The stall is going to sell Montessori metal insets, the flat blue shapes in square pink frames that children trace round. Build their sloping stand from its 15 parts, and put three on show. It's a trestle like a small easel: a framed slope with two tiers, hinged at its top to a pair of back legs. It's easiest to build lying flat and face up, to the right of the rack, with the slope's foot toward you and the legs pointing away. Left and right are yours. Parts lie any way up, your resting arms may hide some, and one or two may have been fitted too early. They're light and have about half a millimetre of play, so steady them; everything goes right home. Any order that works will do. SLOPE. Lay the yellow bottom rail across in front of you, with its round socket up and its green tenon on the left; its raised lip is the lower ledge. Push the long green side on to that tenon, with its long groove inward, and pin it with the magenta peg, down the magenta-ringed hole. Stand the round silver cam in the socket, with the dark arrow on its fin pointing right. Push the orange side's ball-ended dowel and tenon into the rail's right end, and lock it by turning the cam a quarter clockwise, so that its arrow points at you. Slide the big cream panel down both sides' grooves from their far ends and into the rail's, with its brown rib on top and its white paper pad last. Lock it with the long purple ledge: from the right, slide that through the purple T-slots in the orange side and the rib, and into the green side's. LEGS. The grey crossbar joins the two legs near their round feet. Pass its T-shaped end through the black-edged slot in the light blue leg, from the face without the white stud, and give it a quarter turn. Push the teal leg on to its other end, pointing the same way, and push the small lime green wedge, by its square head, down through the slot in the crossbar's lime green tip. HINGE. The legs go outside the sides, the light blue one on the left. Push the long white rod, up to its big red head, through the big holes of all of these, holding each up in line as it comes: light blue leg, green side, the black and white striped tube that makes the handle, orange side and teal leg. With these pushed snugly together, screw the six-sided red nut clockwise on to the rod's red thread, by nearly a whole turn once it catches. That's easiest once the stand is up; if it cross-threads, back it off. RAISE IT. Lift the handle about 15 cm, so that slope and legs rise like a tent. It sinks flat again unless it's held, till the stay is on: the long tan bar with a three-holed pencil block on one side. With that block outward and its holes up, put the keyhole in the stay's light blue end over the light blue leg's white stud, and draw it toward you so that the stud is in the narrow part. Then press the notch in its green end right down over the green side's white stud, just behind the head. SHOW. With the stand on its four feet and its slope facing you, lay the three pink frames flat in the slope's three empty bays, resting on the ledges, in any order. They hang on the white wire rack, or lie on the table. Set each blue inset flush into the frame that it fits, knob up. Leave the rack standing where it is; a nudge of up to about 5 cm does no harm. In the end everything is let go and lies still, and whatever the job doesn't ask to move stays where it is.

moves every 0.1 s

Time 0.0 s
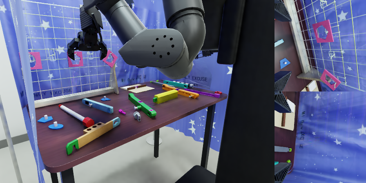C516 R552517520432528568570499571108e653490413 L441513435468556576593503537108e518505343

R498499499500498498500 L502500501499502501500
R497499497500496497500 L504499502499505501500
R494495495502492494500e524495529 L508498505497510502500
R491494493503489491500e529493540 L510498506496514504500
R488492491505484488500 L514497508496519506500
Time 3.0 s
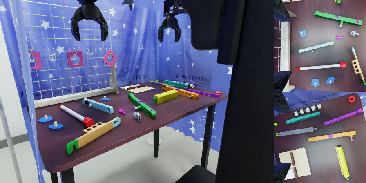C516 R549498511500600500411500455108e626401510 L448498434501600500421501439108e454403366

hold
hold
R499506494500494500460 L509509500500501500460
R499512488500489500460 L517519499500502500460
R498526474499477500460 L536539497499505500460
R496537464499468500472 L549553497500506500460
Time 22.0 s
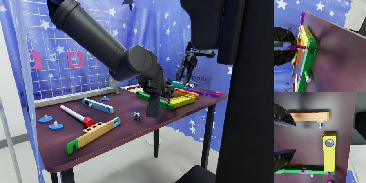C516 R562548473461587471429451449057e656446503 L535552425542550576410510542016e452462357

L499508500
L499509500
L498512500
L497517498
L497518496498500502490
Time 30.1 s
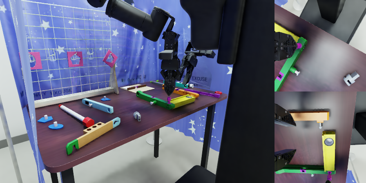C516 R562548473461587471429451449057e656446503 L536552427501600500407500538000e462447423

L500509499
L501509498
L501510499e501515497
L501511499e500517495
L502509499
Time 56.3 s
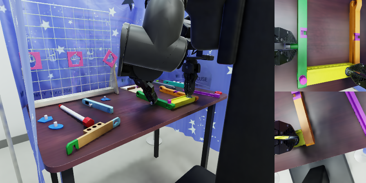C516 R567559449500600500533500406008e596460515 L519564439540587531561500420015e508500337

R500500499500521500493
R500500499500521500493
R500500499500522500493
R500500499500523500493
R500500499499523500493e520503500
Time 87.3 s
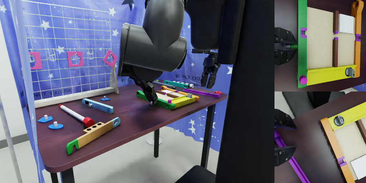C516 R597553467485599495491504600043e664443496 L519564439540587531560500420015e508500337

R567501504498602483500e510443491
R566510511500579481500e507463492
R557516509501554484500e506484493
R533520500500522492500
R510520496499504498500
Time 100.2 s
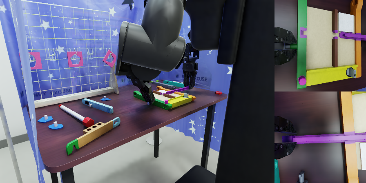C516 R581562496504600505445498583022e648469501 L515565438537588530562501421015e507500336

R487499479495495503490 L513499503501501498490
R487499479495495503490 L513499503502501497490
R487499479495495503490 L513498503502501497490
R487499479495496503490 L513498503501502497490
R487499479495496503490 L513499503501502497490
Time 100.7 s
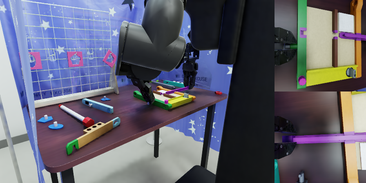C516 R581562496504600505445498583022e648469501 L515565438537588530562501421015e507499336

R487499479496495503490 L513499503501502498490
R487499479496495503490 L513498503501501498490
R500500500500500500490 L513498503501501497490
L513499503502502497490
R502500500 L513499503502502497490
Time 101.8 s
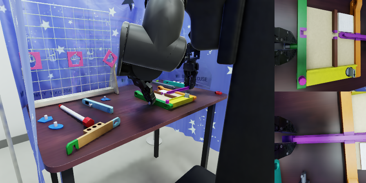C516 R583562497504600505444498583022e649468500 L517565439538587531561501421015e508500336

R502500501 L508499500
L506499500
L503499501
L503499500
L503499500
L503499500
L503499501
L503499501
L503499500
R498500500 L502499500
R498500500 L502499500
R498500500 L502499501
L502499501
R499499503500497500490 L502499500
R500498507500495499490 L502499500
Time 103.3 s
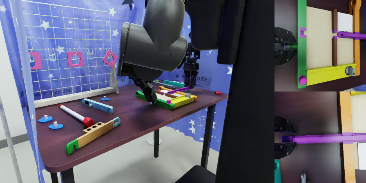C516 R583562497503600504442499581022e650467500 L519565439540586531561500421015e508500336

R502499507500497498490
R503500507 L498500500
R503501505 L497500500
R504501504 L497500500
R504501504 L497500500
R504501504 L497500500
R504501504 L498500500
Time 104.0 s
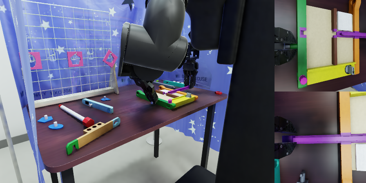C516 R583562498504600504440500580022e650466501 L519564439540586531561500420015e508500336

R503500503 L498501500
R502500503
R501500502
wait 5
R501500501
R503500503
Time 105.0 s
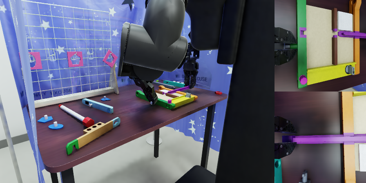C516 R584562499505600504441499580022e650465501 L519564439540586531561501421015e508500336

R499500500
R494500495
R492501494
R492501493
R491500491
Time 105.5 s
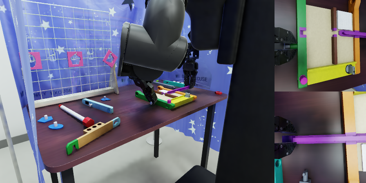C516 R583562499506600505442499581022e648467501 L518565439540586531561501421015e508500336

R490500490
R487500488
R485500485498498502490 L502499500
R483500483498498502490 L503499500
R481500481498497502490 L504499501
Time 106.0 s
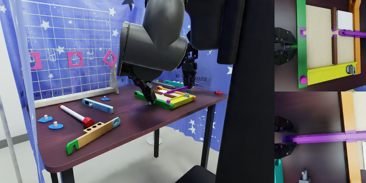C516 R582562499507599508444498583023e645469502 L517565439539587531561501421015e508500336

R479500479497496503490 L505499501
R478500476496496503490 L506499501
R478499475495495503490 L507499501
R477499473495494503490 L508499502
R478499473495494503490e490513497 L509499502
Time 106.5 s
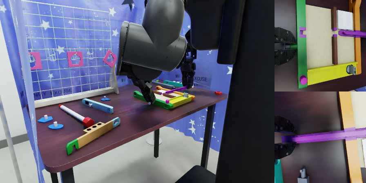C516 R579562499508599510446496584023e641472503 L516565438538587531561501421015e508499336

R478499472494494503490e492513496 L509499502
R482501473494494503490 L509499502
R489500481496496502490 L509499502
R489500481496496502490 L509499502
R490500482496496502490 L509499502
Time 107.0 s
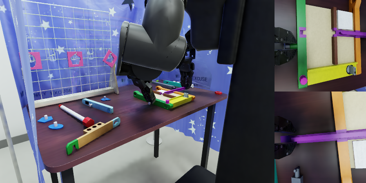C516 R577562497507599508445497583023e640474502 L516565438538587531561501421015e508499336

R490500482496496502490 L509499502
R490500482496496502490 L509499502
R491500482496496502490 L509499502
R491500482496496502490 L509499502
R491500482496496502490 L509499502
R491500483496496502490 L509499502
R491499483496496502490 L509499502
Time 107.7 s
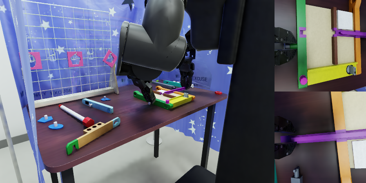C516 R577562496506599509445496583023e640474502 L516565438538587531561501421015e508499336

R491499483496495502490 L509499502
R491499483496495502490 L509499502
R491500483496496502490 L509499502
R491500483496496501490 L509499502
R491500483496496501490 L509499502
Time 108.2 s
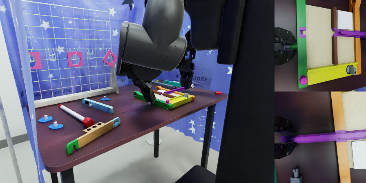C516 R576562496506599508444496583022e640474502 L516565438538587531561501421015e508499336

R491500483496496502490 L509499502
R492500483496496502490 L509499502
R492500483496496501490 L509499502
R492499484496496501490 L509499502
R492500484496497501490 L509499502
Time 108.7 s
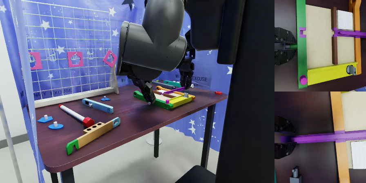C516 R576562496506599508444497583022e640474502 L516565438538587531561501421015e508499336

R493500484496497502490 L509499502
R493500484496497502490 L509499502
R493500484496496501490 L509499502
R492500485496496501490 L509499502
R492500485497496501490 L509499502
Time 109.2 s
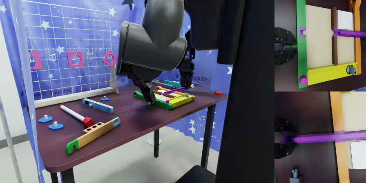C516 R576562496506600508444497583022e640474502 L516565438538587531561501421015e508499336

R493500485497497501490 L509499502
R493500484496497501490 L509499502
R493500485496497501490 L509499502
R493500485496497502490 L509499502
R493500485496496502490 L509499502
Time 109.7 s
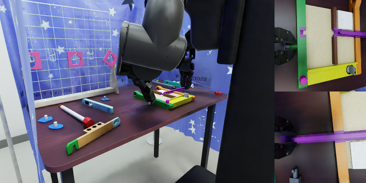C516 R576562496506600508444497583022e640474502 L516565438538587531561501421015e508499336

R493500485497496501490 L509499502
R493500485497497501490 L509499502
R493500485496497501490 L509499502
R493500485496497501490 L509499502
R493500485497497501490 L509499502
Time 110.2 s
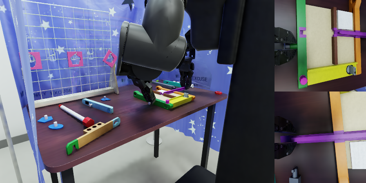C516 R576562496506600508444497583022e640474502 L516565438538587531561501421015e508499336

R493500485497497501490 L509499502
R493500485496496501490 L509499502
R493500485496496502490 L509499501
R496500492498498501490 L509499502
R500500499499499501490 L509499502
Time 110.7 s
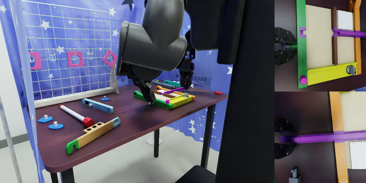C516 R576562496506600508444497583022e640474502 L517565439538587531561501421015e508499336

R499500498 L509499502
R498500496 L508499501
R496500495 L506499500
R496500495 L505499500
R496500495 L505499500
R496500495 L505499500
R496500495 L504499500
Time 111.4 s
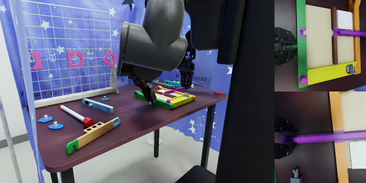C516 R577562496506600507444497583022e641474502 L517565439539587531561501421015e508500336

R496500495 L504499500
R496500495 L505499500
R496500495 L505499500
R496500495 L504499500
R496500495 L504499500
R496500495 L505499500
R496500495499499501522 L505499500
R496500495499499501522 L504499500
R497500494499499500519 L504499500
R501501496499499499508 L497500500
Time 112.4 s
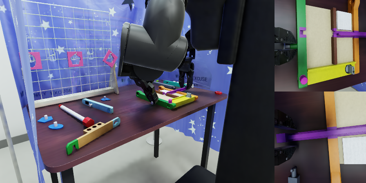C516 R575562495505600507443497582041e641474502 L520564439541586531560500420015e508500336

R501500498 L496500500
L497500500
L497500500
L498500500
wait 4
R502501502498499502500
R505501505496497504500
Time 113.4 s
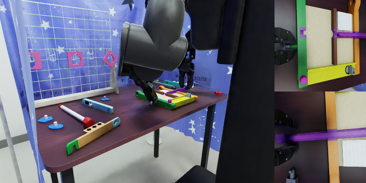C516 R576563495503600504441498581042e643473501 L519564439540586531561501421015e508500336

R507500508496496505500
R507500507496496505500
R505500505498498503500
R503500504
hold
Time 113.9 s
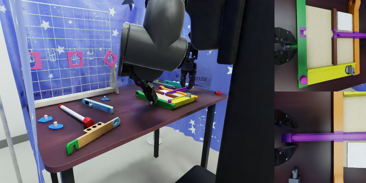C516 R578562497498600500438499578042e652467499 L519564439540586531561501421015e508500336

hold
hold
R499501501500500500460
R499500501500500500460
R499500500500500500467
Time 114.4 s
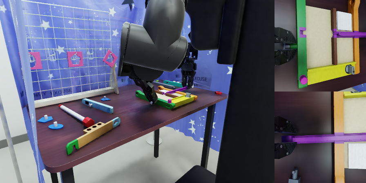C516 R578563497498600500438499578022e652467499 L519564439540586531561501421015e508500336

R499500501500500500479
R499500501500500500479
R500500501500500500479
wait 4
R502500502
R504501504
R504501503
